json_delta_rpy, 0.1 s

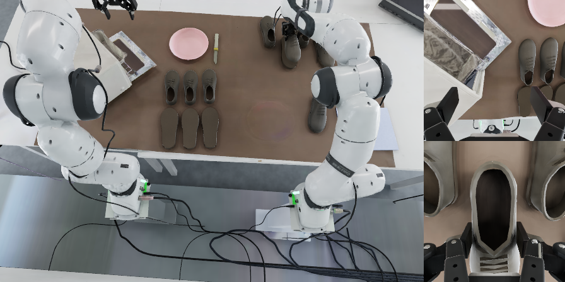R 727 -311 83, -1 0 -100, 11 -99 0, 53. L 555 409 332, -8 -3 -100, 0 -100 3, 88. Camera -180 20 1085, 33 2 -94, 6 -100 0

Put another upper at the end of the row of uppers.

{"right": {"position": {"x": -2.2, "y": 2.1, "z": 0.9}, "rotation": {"roll": 0.1, "pitch": 0.0, "yaw": 1.4}, "grip": 0.15}}
